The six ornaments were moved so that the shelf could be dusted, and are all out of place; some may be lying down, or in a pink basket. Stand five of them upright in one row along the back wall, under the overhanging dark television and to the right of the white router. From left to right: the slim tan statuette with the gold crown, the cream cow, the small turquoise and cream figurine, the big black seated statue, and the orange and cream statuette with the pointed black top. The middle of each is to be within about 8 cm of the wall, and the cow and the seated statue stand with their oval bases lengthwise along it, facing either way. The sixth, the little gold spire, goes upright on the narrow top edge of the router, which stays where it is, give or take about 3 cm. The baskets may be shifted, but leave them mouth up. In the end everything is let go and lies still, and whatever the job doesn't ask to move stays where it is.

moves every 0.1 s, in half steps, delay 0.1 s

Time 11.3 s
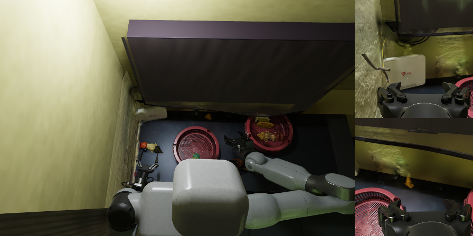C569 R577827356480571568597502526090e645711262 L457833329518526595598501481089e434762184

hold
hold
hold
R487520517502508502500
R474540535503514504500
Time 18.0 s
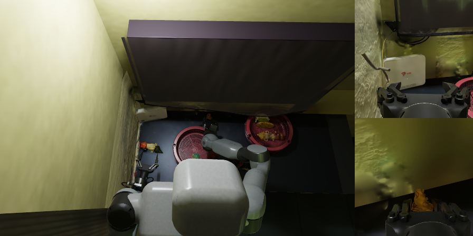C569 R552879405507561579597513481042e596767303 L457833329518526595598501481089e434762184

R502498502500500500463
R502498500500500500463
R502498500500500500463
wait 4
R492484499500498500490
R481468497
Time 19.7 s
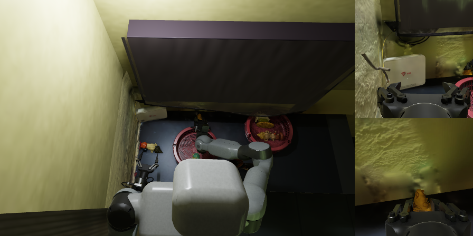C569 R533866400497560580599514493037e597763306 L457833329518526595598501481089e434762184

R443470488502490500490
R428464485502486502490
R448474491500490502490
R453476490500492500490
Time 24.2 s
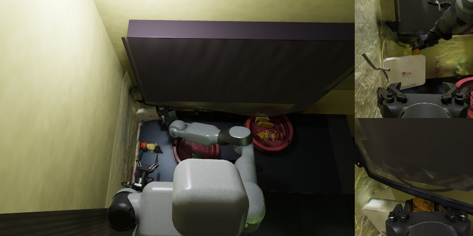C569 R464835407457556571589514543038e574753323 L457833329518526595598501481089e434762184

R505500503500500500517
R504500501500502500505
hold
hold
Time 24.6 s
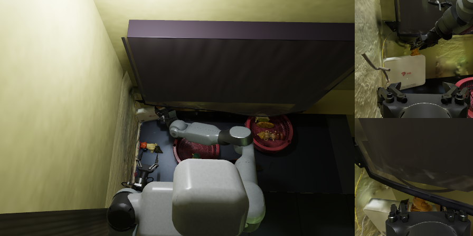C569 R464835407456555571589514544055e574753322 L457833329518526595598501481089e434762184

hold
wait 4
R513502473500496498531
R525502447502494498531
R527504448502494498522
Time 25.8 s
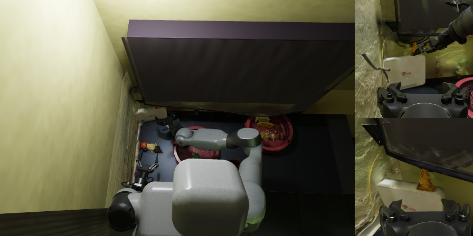C569 R468838392450556566583510554087e584752320 L457833329518526595598501481089e434762184

R496528446504472491500
R500528453504478491500
R504530455503478491500
R496532444504472491500
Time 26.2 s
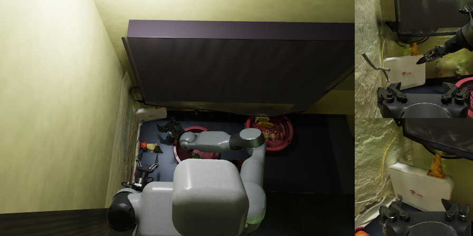C569 R468843382443557559574504567087e587751320 L457833329518526595598501481089e434762184

R502530455504478491500
R499532451503476491500
R494532444504472491500
R502532453504478491500
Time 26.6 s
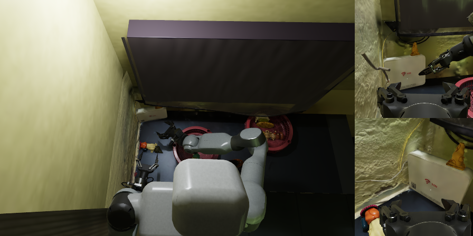C569 R466850370435559548558498581087e588750320 L457833329518526595598501481089e434762184

R499534451503476491500
R496534444504472491500
R498530456504476491500
R497530452504476491500
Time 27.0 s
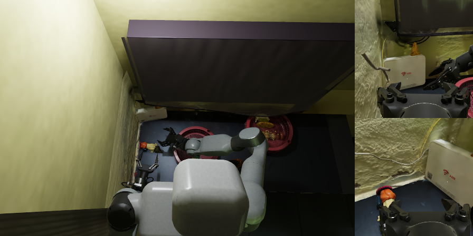C569 R466856360431561539545493589087e588749321 L457833329518526595598501481089e434762184

R497530450504474491500
R499530451503476491500
R499524464505480493500
R499520470505482495500
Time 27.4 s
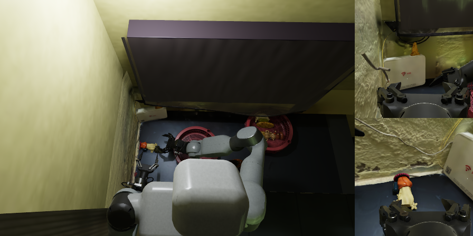C569 R466861350429564529529489595087e586748322 L457833329518526595598501481089e434762184

R499518470501486496500e498506498
R500514478501488496500e499506496
R501512482501490496500
R504510491501494496500
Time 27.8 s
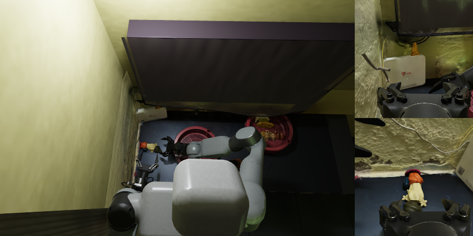C569 R465864344428566523519487597087e585749322 L457833329518526595598501481089e434762184

R499510494
R496510499
R493512497502496498500
R495512495
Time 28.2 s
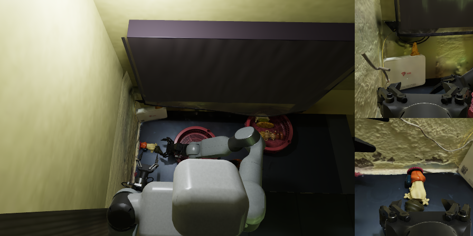C569 R465866343429566522517486598087e584750322 L457833329518526595598501481089e434762184

R495510495e499514492
R495512495500496498500e501514492
R498508498
R500504502
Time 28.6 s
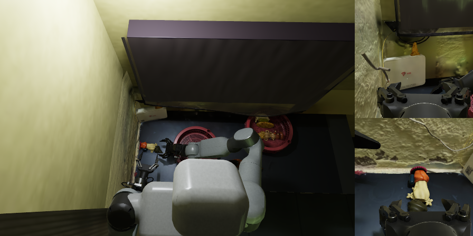C569 R463867342428567520515486598087e583751321 L457833329518526595598501481089e434762184

hold
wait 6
R481522508494502503500
R463540511491504504500
R471530507494504503500
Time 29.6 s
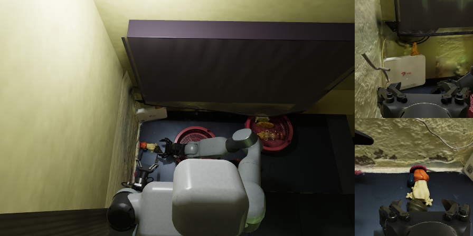C569 R461872344428567519516489598087e580754320 L457833329518526595598501481089e434762184

R472524503494504503500
R472528505492504503500
R470526505492504503500e478536480
R476520504494502503500e486534478
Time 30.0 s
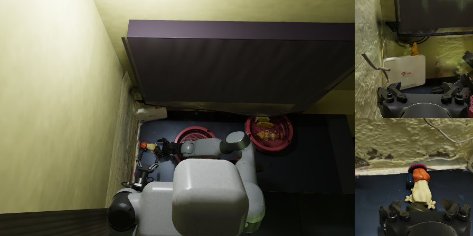C569 R456876344428567518518493598087e575759319 L457833329518526595598501481089e434762184

R487514504
R491512504496502501500
R488510502
R488508502498502502500
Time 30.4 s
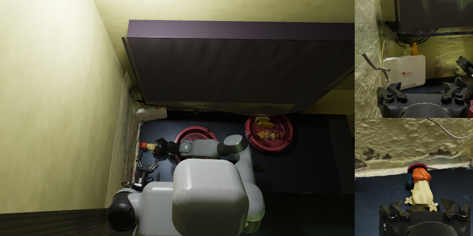C569 R453879345427566517519496598087e572764316 L457833329518526595598501481089e434762184

R490506500e497520484
R494504499e502516487
hold
R503502504
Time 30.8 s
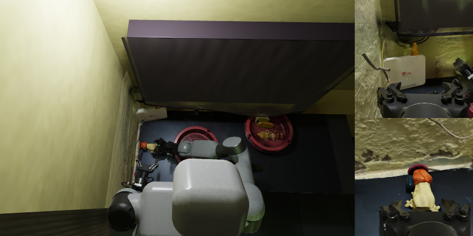C569 R451880345427566517519497598087e571766314 L457833329518526595598501481089e434762184

hold
hold
hold
hold
R500504500498500500460
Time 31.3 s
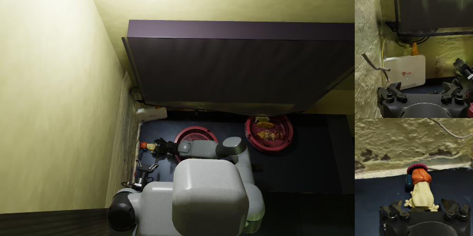C569 R451880345427566517520497598087e571766314 L457833329518526595598501481089e434762184

R500504500498500500460
R498502500498502500460
R496498501500502500460
R498498500500500500460
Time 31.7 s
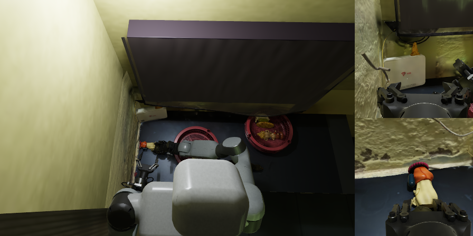C569 R451881345427566516520498598044e571766314 L457833329518526595598501481089e434762184

R500498500500500500460
R500498500500500500460
R498498500500500500460
hold
R509476504502498498490
R520456511505496493490
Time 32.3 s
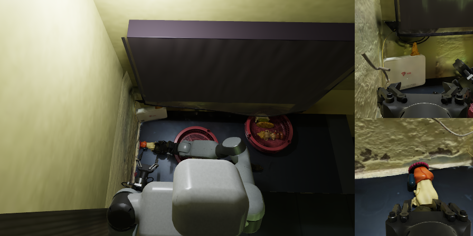C569 R452880345428567516519498598043e573764315 L457833329518526595598501481089e434762184

R543430527509494484490
R561418534512490477490
R573410542516488475490
R581414544517488472490
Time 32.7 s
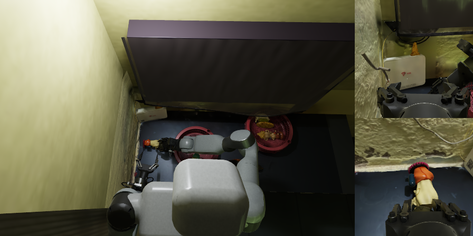C569 R462870348436575516514490599043e580753321 L457833329518526595598501481089e434762184

R587420541517488472490e551410525
R591426540515488473490e546408520
R581442534512490477490
R569454532513492479490
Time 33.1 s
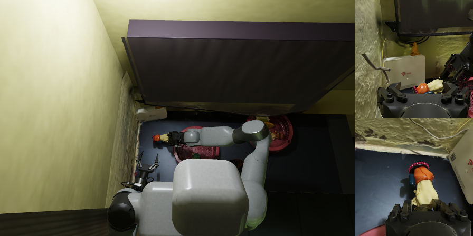C569 R480856355452585519502479598043e589736326 L457833329518526595598501481089e434762184

R565462525511492482490
R539472515506494489490
R544476518506494489490e498440513
R556474518507492484490e495426515
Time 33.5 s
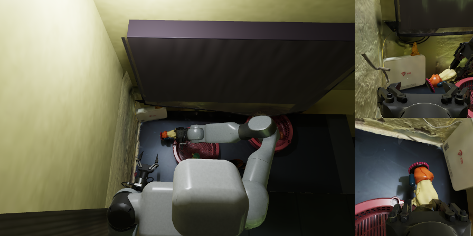C569 R491851359461589522495474596043e592726328 L457833329518526595598501481089e434762184

R568468526511492480490
R542474519508496488490
R543480514508494488490
R560482518509492484490e489436506
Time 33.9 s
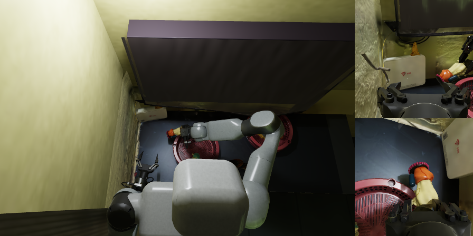C569 R502847362470592525487470595043e592714329 L457833329518526595598501481089e434762184

R571476524509492482490e483424507
R546478520508494486490
R544482516508494486490
R558484516509492484490
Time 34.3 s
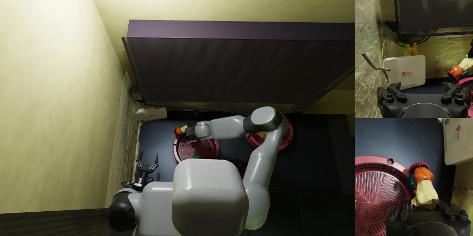C569 R515843365480593529479467592043e590703330 L457833329518526595598501481089e434762184

R571482522509492482490e478440502
R548486516506496489490e470446503
R546486520508494486490
R558490518509492484490
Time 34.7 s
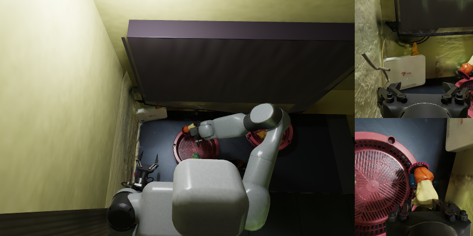C569 R525842368487594532473465590043e588696330 L457833329518526595598501481089e434762184

R573490521511492480490
R550492515506496487490e476466500
R546492516506496489490e470468503
R559492524509492484490
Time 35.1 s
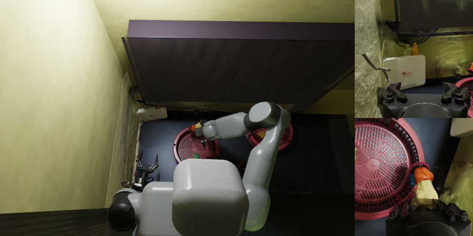C569 R538840372496593537465464586043e585690330 L457833329518526595598501481089e434762184

R574496525509492480490
R548498516506494487490
R546500520508494486490
R560502526509494484490e476494504
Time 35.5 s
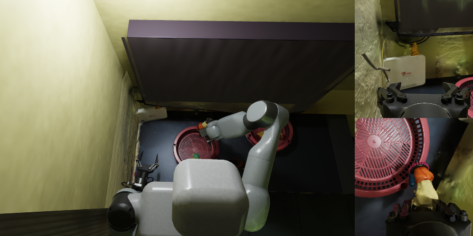C569 R548841374504591541457464583043e582688330 L457833329518526595598501481089e434762184

R574504527509494480490e475496507
R548502520506494487490
R545504524508494486490
R558510526509494484490
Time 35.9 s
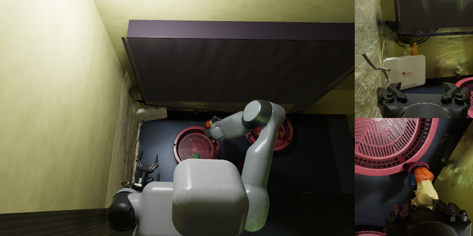C569 R560841379512588546450465579043e579688331 L457833329518526595598501481089e434762184

R570514526509492482490
R548510518506494487490
R547512522506496487490
R554514529507494484490
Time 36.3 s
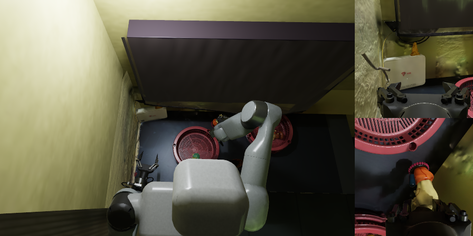C569 R571844383519584551443467576043e578691332 L457833329518526595598501481089e434762184

R569518532509494482490
R546512520506496487490
R543514523506496487490e485524507
R551516533507492484490
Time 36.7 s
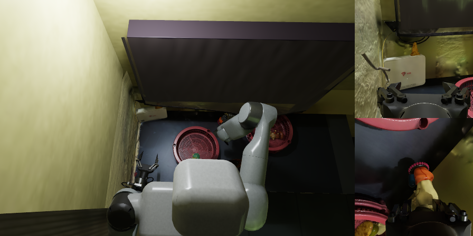C569 R581847388525580555438470572043e576697333 L457833329518526595598501481089e434762184

R566518537507492482490
R545512524506496489490
R542514527506496489490
R551518535508494486490
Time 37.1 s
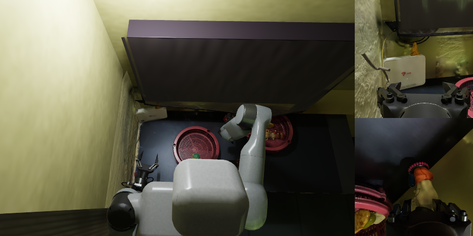C569 R592851395530574560432473568043e574704334 L457833329518526595598501481089e434762184

R562520540507494482490
R541514525504496489490
R533514523504496491490e516532497
R533514526504494491490e519536494
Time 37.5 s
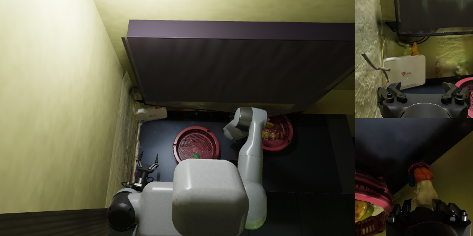C569 R600854401534569564427477564043e574712335 L457833329518526595598501481089e434762184

R538516521504498491490
R531512517505498493490
R523510514503498493490
R516504509
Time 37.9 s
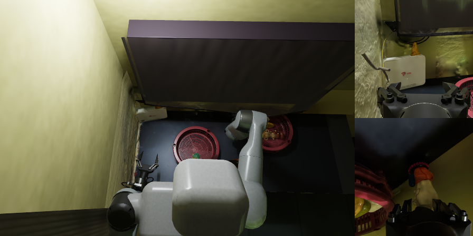C569 R606857404536566566425479562043e576717334 L457833329518526595598501481089e434762184

R510504508e515512495
R506506509502498498490e517514495
R512506508
R511508504
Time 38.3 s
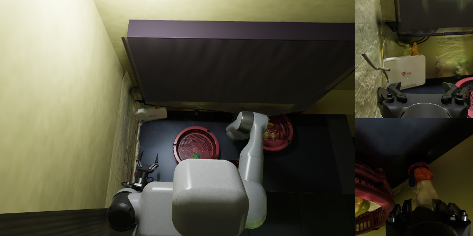C569 R607858405537565567424480562043e577720333 L457833329518526595598501481089e434762184

R509506506502500498490
R507506507
R507506507
R505502505
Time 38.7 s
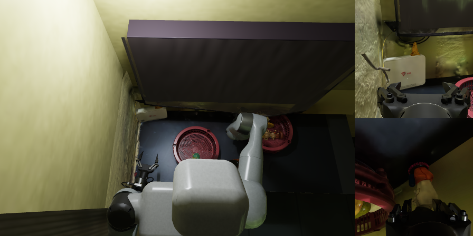C569 R609860406538564567424480562043e578722333 L457833329518526595598501481089e434762184

R503500504
R503498504
R503498504
R502496502
R502496502
R502496502
R503496504
R503496504
R500496502
R500496502
R503496504e510502498
R503496504e510502498
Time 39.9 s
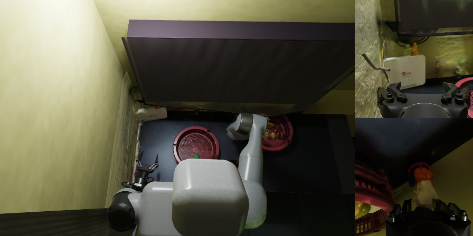C569 R609861406537564567423481561043e578723333 L457833329518526595598501481089e434762184

R503496504
R503496504
R501496504
R501496504
R501496504
R500498502
R500498502
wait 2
R500498502502500500522
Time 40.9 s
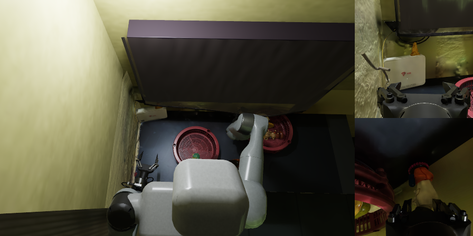C569 R609860406538564567424480561043e579723333 L457833329518526595598501481089e434762184

R500498502502500500522
R500502500500500500519
R499504496498500500505
R499506494
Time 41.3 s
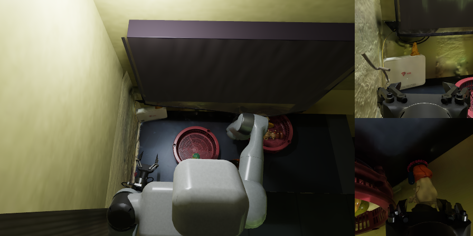C569 R609859407538563568424480561063e579723333 L457833329518526595598501481089e434762184

R499506494
R499504494
R499504494
R499506494
R499506494
R499506494
R499506494
R499506494
R499506494
R499504496
R499504496
R499504496
R499502496
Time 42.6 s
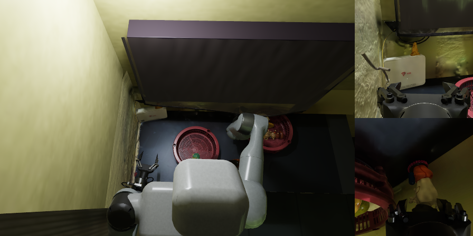C569 R609860407538563568424480561063e579723333 L457833329518526595598501481089e434762184

hold
hold
hold
R489478474500502500509
R478458447498504500509
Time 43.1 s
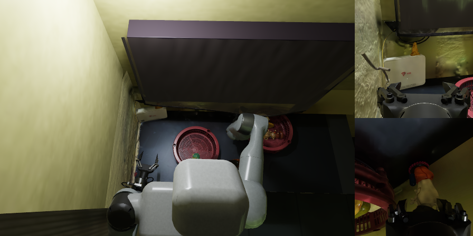C569 R609859405538563567424481562065e578721333 L457833329518526595598501481089e434762184

R482460434492512503507
R489466437489516504500
R506474442487522506500
R525480445485526507500
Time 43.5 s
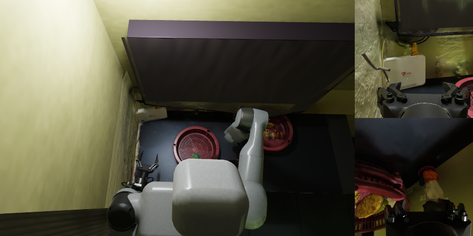C569 R607854392543569559431483570072e576711334 L457833329518526595598501481089e434762184

R544484453483528507500
R554486460483530509500
R541486480493520505500
R546490484492520503500
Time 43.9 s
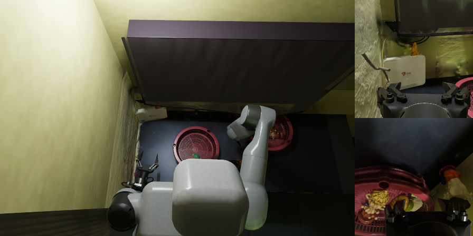C569 R615852381548577541446489583072e579703333 L457833329518526595598501481089e434762184

R558500471485526507500
R548494487491520504500
R550494487492520503500
R556502472487524506500e544500486
